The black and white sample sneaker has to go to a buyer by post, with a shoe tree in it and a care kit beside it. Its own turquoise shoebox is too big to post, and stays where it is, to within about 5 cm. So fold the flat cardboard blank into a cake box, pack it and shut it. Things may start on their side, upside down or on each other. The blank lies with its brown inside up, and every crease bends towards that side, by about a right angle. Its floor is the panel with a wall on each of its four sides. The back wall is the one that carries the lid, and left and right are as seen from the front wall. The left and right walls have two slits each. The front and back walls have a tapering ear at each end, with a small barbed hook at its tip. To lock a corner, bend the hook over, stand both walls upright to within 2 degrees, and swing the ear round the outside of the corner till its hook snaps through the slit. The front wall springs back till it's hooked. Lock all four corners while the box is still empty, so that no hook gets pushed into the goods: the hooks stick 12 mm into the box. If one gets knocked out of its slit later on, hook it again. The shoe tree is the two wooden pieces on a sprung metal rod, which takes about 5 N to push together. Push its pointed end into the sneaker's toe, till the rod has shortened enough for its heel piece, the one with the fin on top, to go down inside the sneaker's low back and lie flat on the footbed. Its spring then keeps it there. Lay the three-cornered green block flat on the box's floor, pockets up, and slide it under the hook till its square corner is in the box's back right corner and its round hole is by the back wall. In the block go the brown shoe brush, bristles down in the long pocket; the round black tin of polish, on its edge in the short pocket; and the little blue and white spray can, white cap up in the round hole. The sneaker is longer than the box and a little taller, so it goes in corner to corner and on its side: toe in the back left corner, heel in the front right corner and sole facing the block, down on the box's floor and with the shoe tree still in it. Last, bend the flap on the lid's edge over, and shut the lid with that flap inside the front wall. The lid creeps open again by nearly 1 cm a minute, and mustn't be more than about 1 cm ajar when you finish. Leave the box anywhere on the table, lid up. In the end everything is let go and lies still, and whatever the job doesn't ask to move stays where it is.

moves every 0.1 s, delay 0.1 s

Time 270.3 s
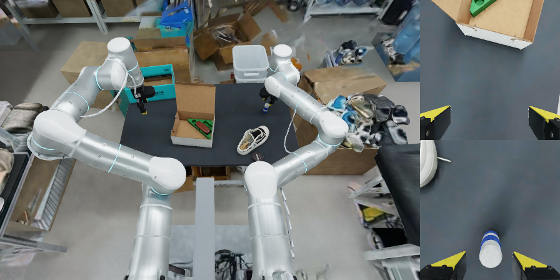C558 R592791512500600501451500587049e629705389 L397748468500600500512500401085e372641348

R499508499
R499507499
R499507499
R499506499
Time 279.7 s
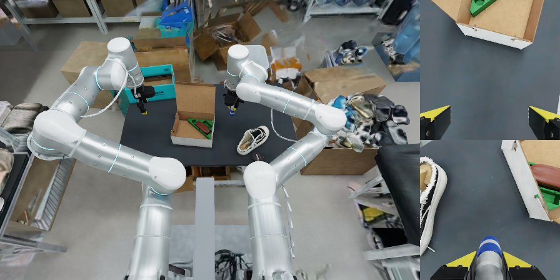C558 R528770482500600500413500549027e623695397 L397748468500600500512500401085e372641348

R487498498500497500490
R485498498500496500490
R484498497500496500490
R484498497500496500490
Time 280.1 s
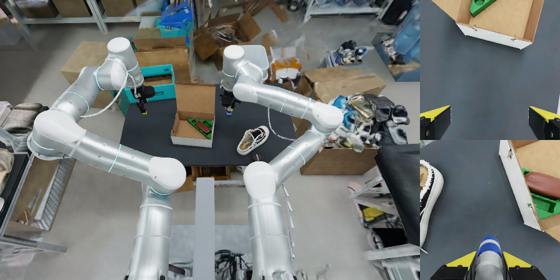C558 R523770481500600500411500545027e621695399 L397748468500600500512500401085e372641348

R484498498500496500490
R483499498500496500490
R484499498501496500490
R487498499501497500490
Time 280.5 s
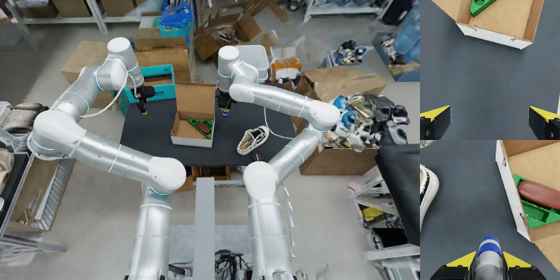C558 R517770480500600500408500540027e618695402 L397748468500600500512500401085e372641348

R487498499500497500490
R484498499500496500490
R484498499500496500490
R484498499500496500490
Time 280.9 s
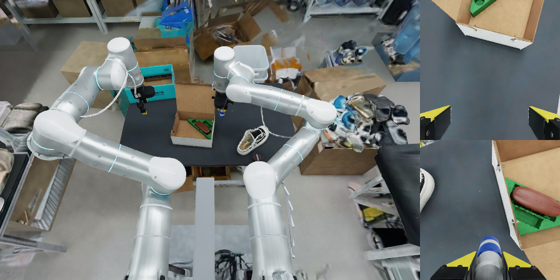C558 R511770479500600500407500536027e615695405 L397748468500600500512500401085e372641348

R484498500500496500490
R484498500500496500490
R484498500500496500490
R487498500501497500490
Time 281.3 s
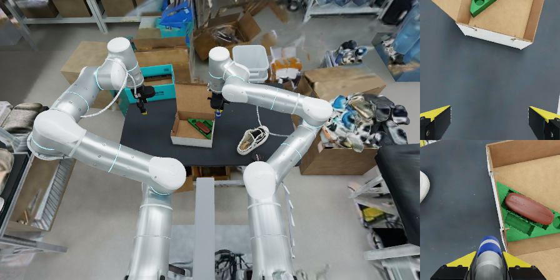C558 R505770478500600499405500530027e612695408 L397748468500600500512500401085e372641348

R487498501501497500490
R486498501
R483499501500497500490
R484498501500497500490
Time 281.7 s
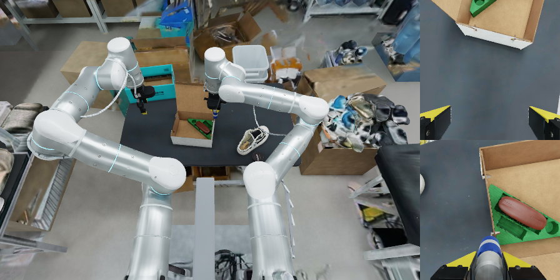C558 R500770478500600500404500527027e609695411 L397748468500600500512500401085e372641348

R484498501500497500490
R484498502500497500490
R484498502500497500490
R487498502
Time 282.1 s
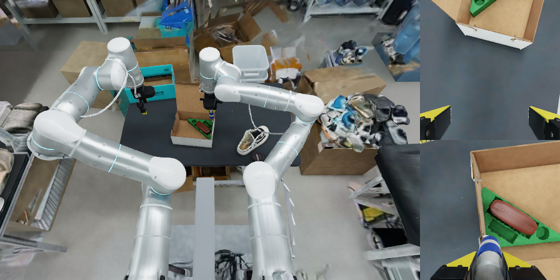C558 R495770478500600500403500523027e605696414 L397748468500600500512500401085e372641348

R487498502501498501490
R486498503501497500490
R484499503
R483499503500497500490
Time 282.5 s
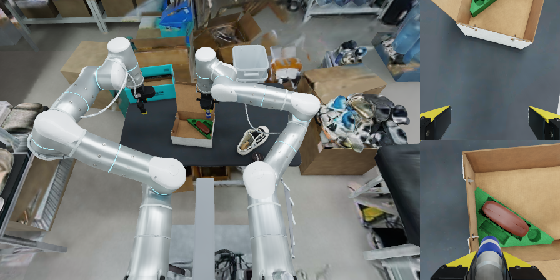C558 R489770478500600500402500519027e601696417 L397748468500600500512500401085e372641348

R484498504500497501490
R484498504500498501490
R484498504500498500490
R486498503500497500490
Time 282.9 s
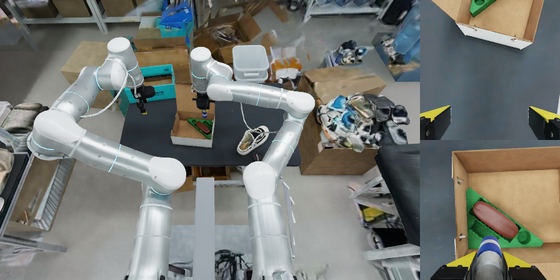C558 R483770479500600500401500516027e597697420 L397748468500600500512500401085e372641348

R486498504
R486498505500498500490
R485499505500497500490
R484499504500497500490
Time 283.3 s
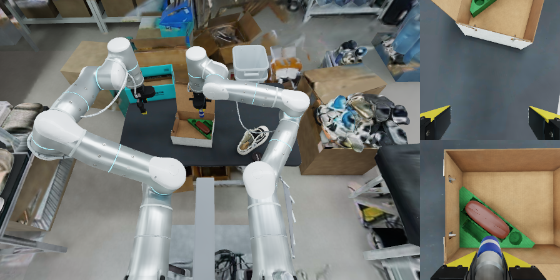C558 R478770480500600500401500512027e592698423 L397748468500600500512500401085e372641348

R484499505500497500490
R484498505500497501490
R484498505500497501490
R487498504
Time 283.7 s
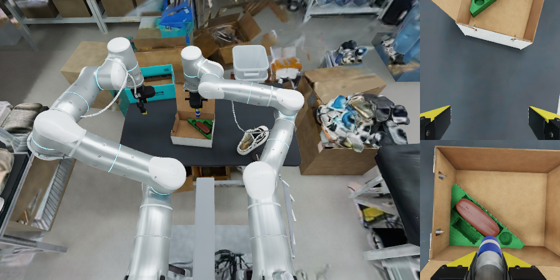C558 R472770481500600500400500507027e587699426 L397748468500600500512500401085e372641348

R488503504500498500490
R490508504
R490511504500498500490
R491512504
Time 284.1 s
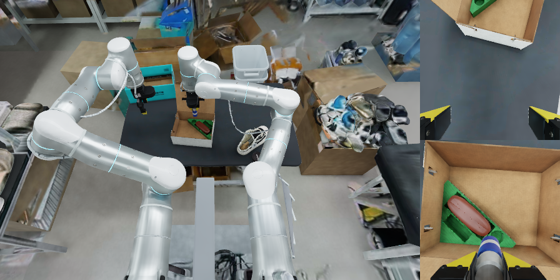C558 R467771482499600500400499504027e583700428 L397748468500600500512500401085e372641348

R492512504500498499490
R493511504
R494509503
R497509502
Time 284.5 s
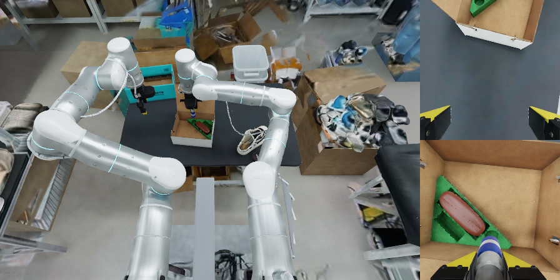C558 R464775483500600500400500502027e580701429 L397748468500600500512500401085e372641348

R499509502
R502510502
R502509502
R502508501
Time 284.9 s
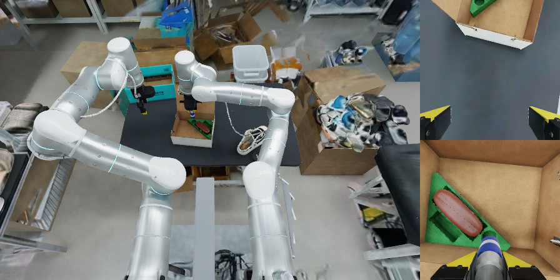C558 R463778484500600500400500502027e579701429 L397748468500600500512500401085e372641348

R502507501
R502506501
R502506501
R501505500
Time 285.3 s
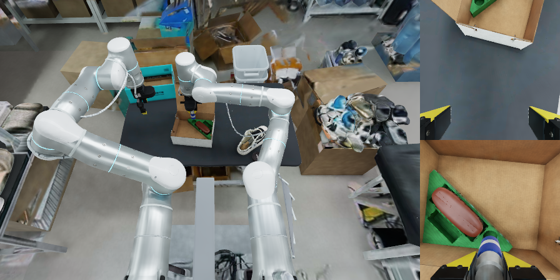C558 R464781484500600500400500502027e580701429 L397748468500600500512500401085e372641348

R502505500
R501504500
R501504501
R501504501
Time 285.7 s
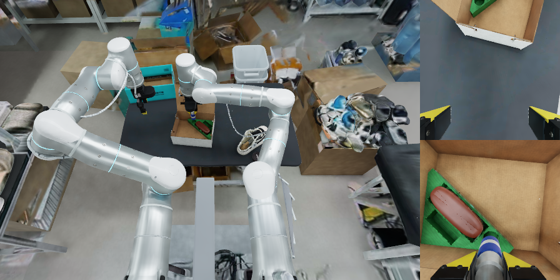C558 R464782484500600500400500502027e580701429 L397748468500600500512500401085e372641348

R501504501
R501504500
R501504500
R502504500
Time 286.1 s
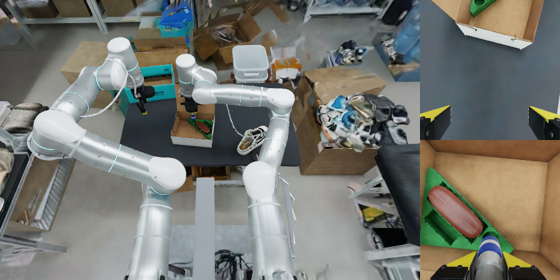C558 R464784484500600500400500502027e580701429 L397748468500600500512500401085e372641348

R502504501
R501503501
R501503501
R501503501
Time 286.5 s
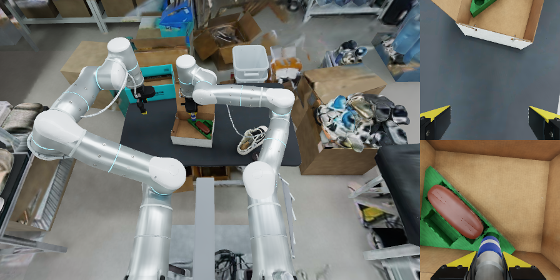C558 R464785485500600500400500502027e580701429 L397748468500600500512500401085e372641348

R501502501
hold
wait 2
R500505501
R500510501
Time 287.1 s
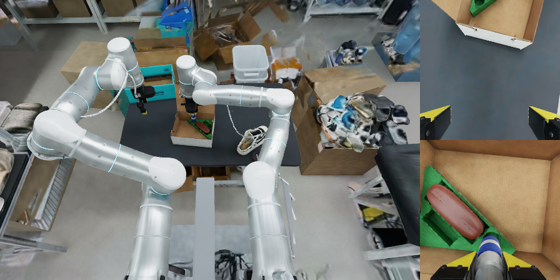C558 R464786485500600500400500502027e580701429 L397748468500600500512500401085e372641348

R501513500499499500490
R502512499
R502510500
R501506500
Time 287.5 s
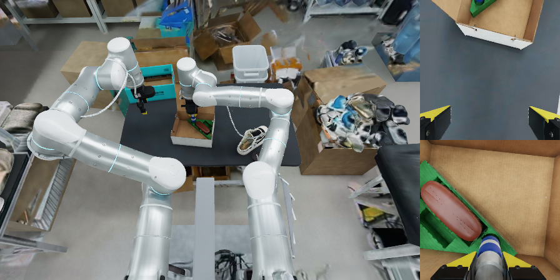C558 R464789485499600500400500501027e580701429 L397748468500600500512500401085e372641348

R501506500
R500506500
R501507500
R501507499
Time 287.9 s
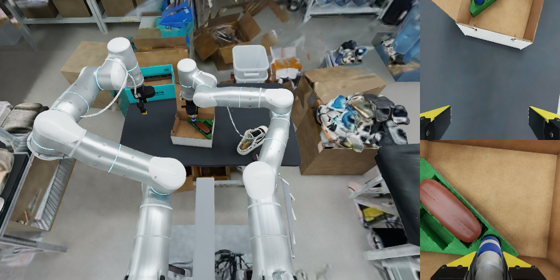C558 R464792485499600499400499501027e580701429 L397748468500600500512500401085e372641348

R501506499
R501504499
R501504500
R500504500
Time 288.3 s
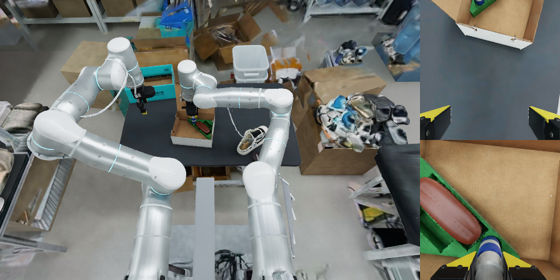C558 R464793485499600499400499501027e579701429 L397748468500600500512500401085e372641348

R501505500
R500504500
R500504499
R500504499
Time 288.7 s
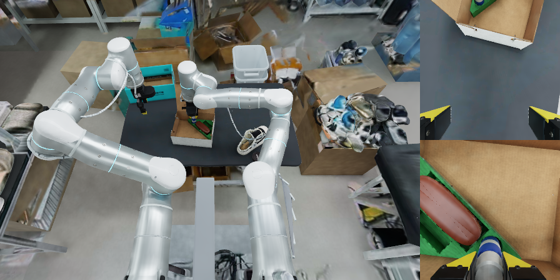C558 R464795485500600499400500501027e579701429 L397748468500600500512500401085e372641348

R500504499
R500504499
R500504499
R500505499
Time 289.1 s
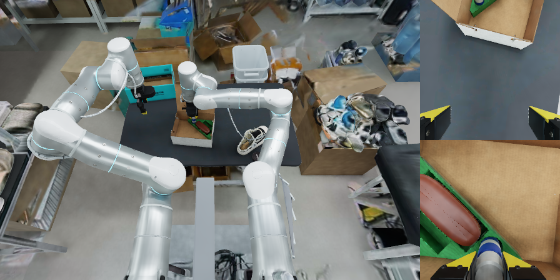C558 R464796485500600499400500501027e579701429 L397748468500600500512500401085e372641348

R500504499
R500504499
R500504499
R500503499500500500514
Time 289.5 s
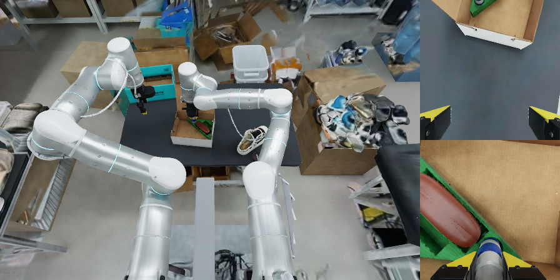C558 R464797485499600499400499501027e579701429 L397748468500600500512500401085e372641348

R500502499500500500513
R500501499500500500511
hold
hold
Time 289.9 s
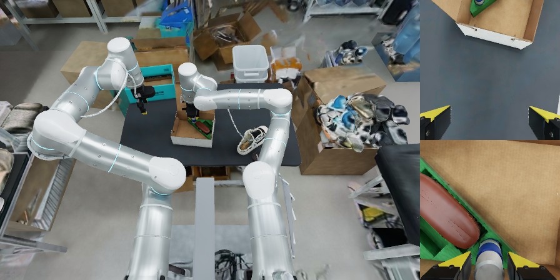C558 R464798485499600499400499501038e579701429 L397748468500600500512500401085e372641348

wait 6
R500494500
R500488500
R498483500
R496480501
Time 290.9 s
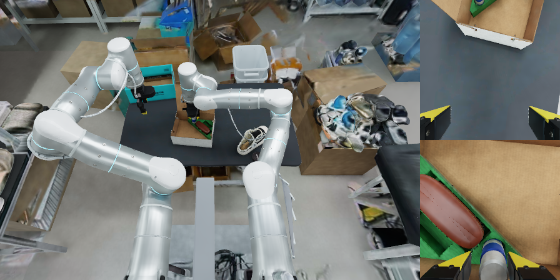C558 R465796485501600499400501501039e579701429 L397748468500600500512500401085e372641348

R497481501
R497482501
R499483501
R501482500
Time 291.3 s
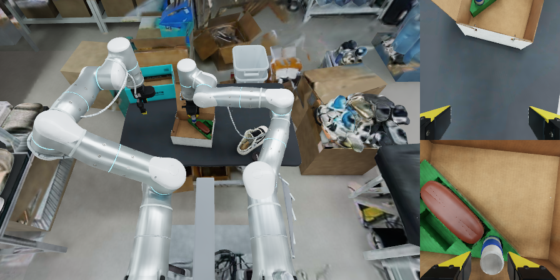C558 R465790484500600499400500501039e580701429 L397748468500600500512500401085e372641348

R501481500500502501500
R501481499
R501482498500501502500
R501482498
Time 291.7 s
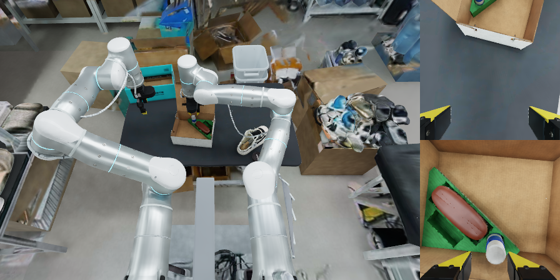C558 R466785484500600499400500503039e581701428 L397748468500600500512500401085e372641348

R502484498500501502500
R504490495500502502540
R510495493500502502540
R512498492500502502532
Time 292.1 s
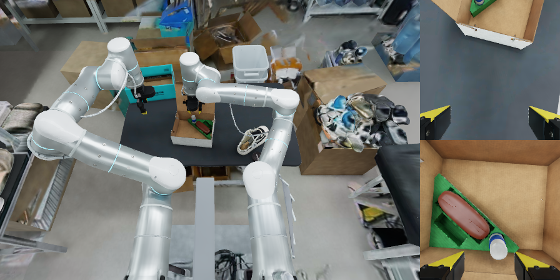C558 R468780483498600499400498505062e585700427 L397748468500600500512500401085e372641348

R514500492500502501513
R514501491500502501500
R513501491
R514501491499502501500
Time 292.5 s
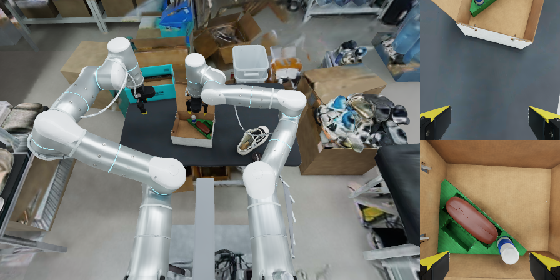C558 R473780480496600500400496508085e591699424 L397748468500600500512500401085e372641348

R511501492
R512500493500503502500
R512500492500506503500
R515501491499507503500
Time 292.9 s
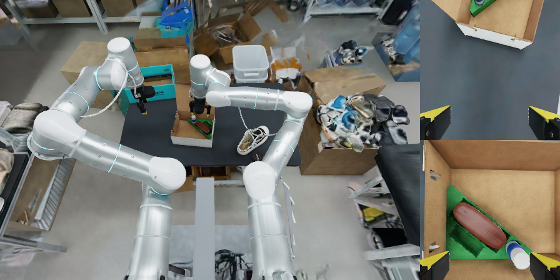C558 R477780478494600500401494512085e596698421 L397748468500600500512500401085e372641348

R514501491499506504500
R514501492499506504500
R515501491499506503500
R514501491499505502500
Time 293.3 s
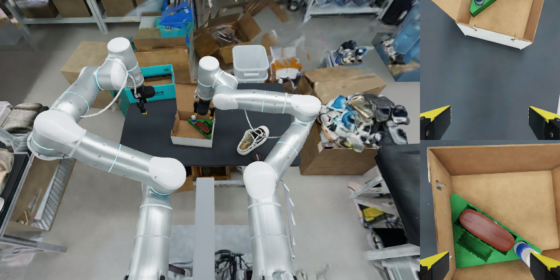C558 R483780475488599500403489523085e605697414 L397748468500600500512500401085e372641348

R514501490499505503500
R513501491499505503500
R515501491499505503500
R513501491499505503500
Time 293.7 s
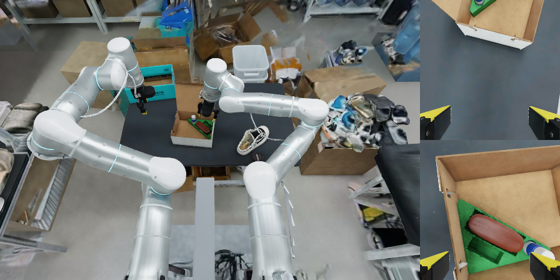C558 R488780472484599500406485530085e612697409 L397748468500600500512500401085e372641348

R514501491498505503500
R514501491498505503500
R514500492499505503500
R513500491499504502500
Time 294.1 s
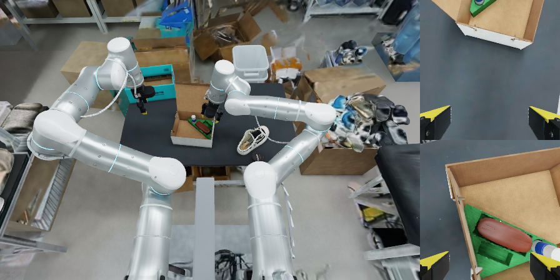C558 R493780469480598500409482537085e618698403 L397748468500600500512500401085e372641348

R513501491499504502500
R513501491499505503500
R514501491498505503500
R509501494499503501500
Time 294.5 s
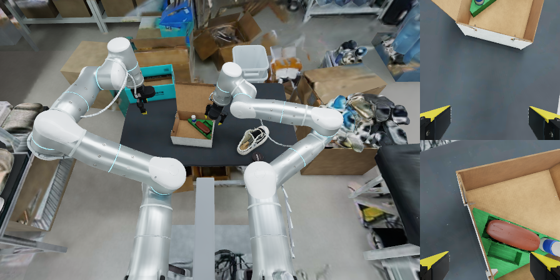C558 R498780466477597500412479543085e624699396 L397748468500600500512500401085e372641348

R508500495499503502500
R510500492499503502500
R514500492499505502500
R513500492499504503500
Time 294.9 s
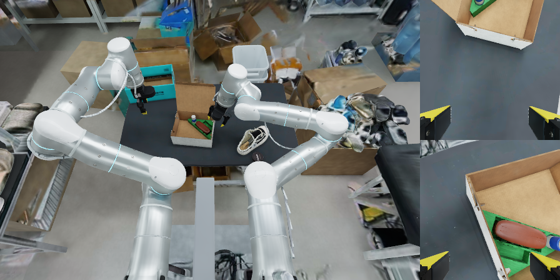C558 R502780464475597500415478547085e627700392 L397748468500600500512500401085e372641348

R513500491498504503500
R514501491498505503500
R513500492499505503500
R510501493499503502500
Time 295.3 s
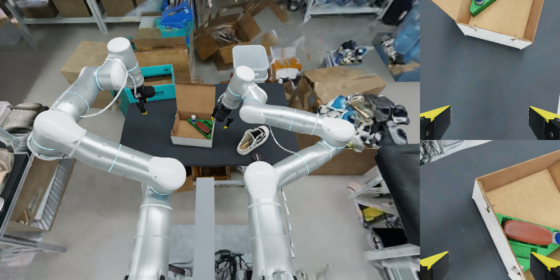C558 R507780461471596500419476553085e632701384 L397748468500600500512500401085e372641348

R510500493499503502500
R511500493498504502500
R513500492498504502500
R513500492498504503500
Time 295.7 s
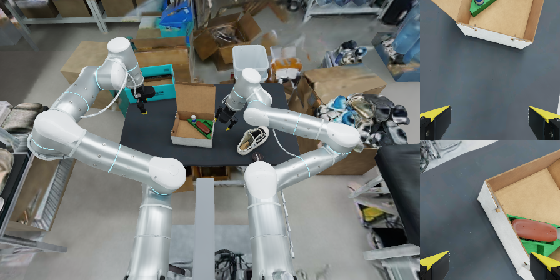C558 R512780458468595500423474558085e635702376 L397748468500600500512500401085e372641348

R513500492498505503500
R513500492499505503500
R513500492499504503500
R510501493498503502500
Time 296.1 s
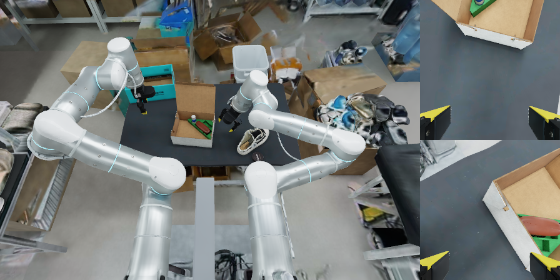C558 R516780456465594500427473563085e638704369 L397748468500600500512500401085e372641348

R510501494498504502500
R511500493498504502500
R513500492498504503500
R513500492498504503500
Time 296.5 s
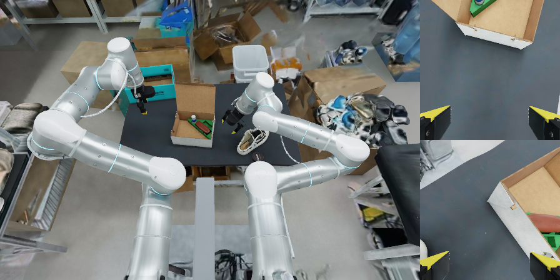C558 R521780453462592500432472568085e641705362 L397748468500600500512500401085e372641348

R513500492498505503500
R513500492498505503500
R513500492498504503500e503511477
R510500494499503502500e502511483
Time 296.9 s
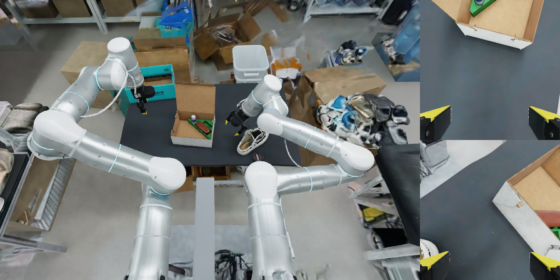C558 R527780450458591499437472573085e642707353 L397748468500600500512500401085e372641348

R509499495499503502500
R511499493498504502500
R513499493498504502500
R513498493498504503500
